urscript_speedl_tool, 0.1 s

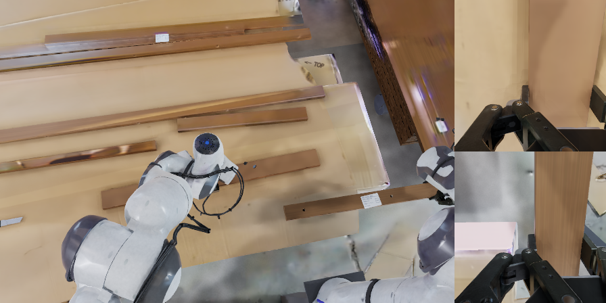R 662 1146 303, 0 100 0, 16 0 -99, 49. L -54 1243 372, 0 100 0, -21 0 98, 65. Camera 1260, 0 93 36, 100 0 0

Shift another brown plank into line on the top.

speedl(in_tool([0.000, 0.000, 0.000, 0.00, 0.00, 0.00]), a=5) # right
rq_move(230) # right
speedl(in_tool([0.018, -0.012, -0.072, -0.01, 0.06, 0.08]), a=5) # left
rq_move(185) # left
